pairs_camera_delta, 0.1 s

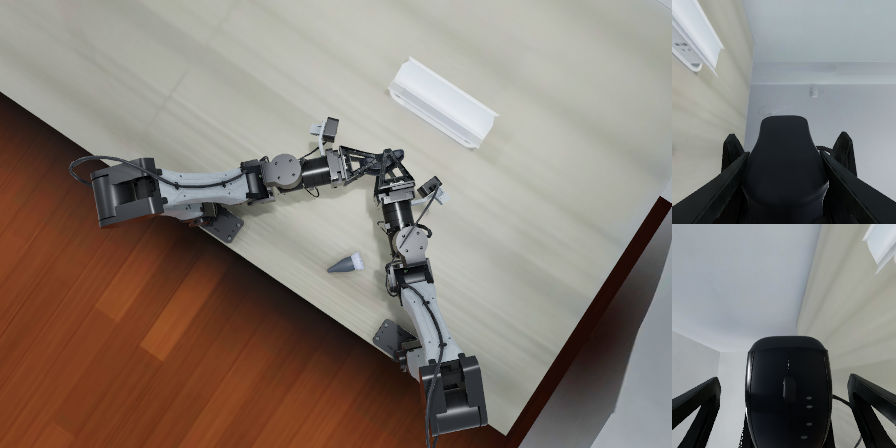R 101 -125 924, -20 -98 7, 0 7 100, 98. L 71 -126 927, 98 -20 4, 3 -6 -100, 53. Camera 1157, 0 -5 -100

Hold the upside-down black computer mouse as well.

R: position x=+0 y=+0 z=+0 rotation rx=+0.0 ry=+0.1 rz=+0.0 grip=+1 | L: position x=+0 y=+0 z=+1 rotation rx=+0.0 ry=-0.2 rz=+0.1 grip=-40
